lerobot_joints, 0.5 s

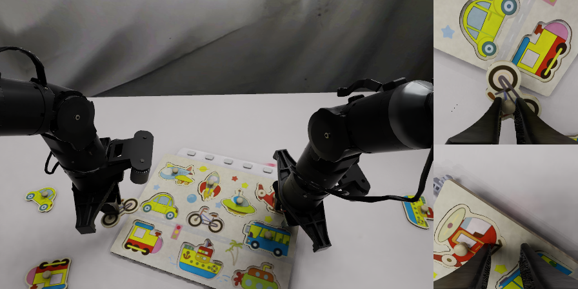R joints 24 101 -52 5 32 95, 304 -142 42, 20 14 -97, -94 -25 -23, 25. L joints -19 104 -62 0 49 58, 306 153 71, 9 -4 -100, -99 -9 -8, 11. Camera 6 -37 477, 74 3 -67, 1 -100 -3
{"right_j1.pos": 24.1, "right_j2.pos": 100.7, "right_j3.pos": -52.1, "right_j4.pos": 4.7, "right_j5.pos": 32.3, "right_j6.pos": 95.3, "right_grip.pos": 26, "left_j1.pos": -19.3, "left_j2.pos": 104.2, "left_j3.pos": -61.7, "left_j4.pos": 0.1, "left_j5.pos": 48.7, "left_j6.pos": 58.4, "left_grip.pos": 11}

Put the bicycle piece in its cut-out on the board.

{"right_j1.pos": 23.9, "right_j2.pos": 101.0, "right_j3.pos": -51.8, "right_j4.pos": 5.6, "right_j5.pos": 31.5, "right_j6.pos": 94.6, "right_grip.pos": 26, "left_j1.pos": -29.0, "left_j2.pos": 111.7, "left_j3.pos": -73.3, "left_j4.pos": 1.2, "left_j5.pos": 52.7, "left_j6.pos": 73.6, "left_grip.pos": 0}
